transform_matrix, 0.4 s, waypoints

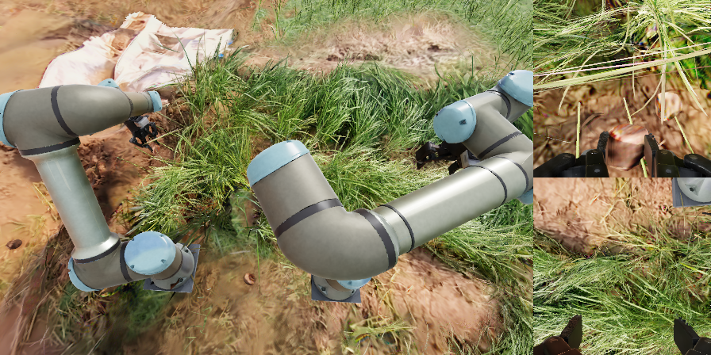R 270 -517 479, 0 -1 -100, 9 100 -1, 87. L 534 507 127, -22 -31 -93, -89 45 6, 37. Camera -152 -41 1142, 48 1 -88, 6 -100 1
right matrix: -0.996 0.087 -0.003 0.270 0.087 0.996 -0.007 -0.517 0.002 -0.007 -1.000 0.479; gripper: 0.087
left matrix: -0.397 -0.891 -0.219 0.534 -0.840 0.449 -0.306 0.507 0.371 0.062 -0.927 0.127; gripper: 0.037

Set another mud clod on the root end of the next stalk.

right matrix: -0.996 0.088 -0.003 0.270 0.088 0.996 -0.007 -0.517 0.002 -0.007 -1.000 0.479; gripper: 0.088
left matrix: -0.395 -0.893 -0.218 0.515 -0.840 0.447 -0.308 0.476 0.372 0.062 -0.926 0.099; gripper: 0.000
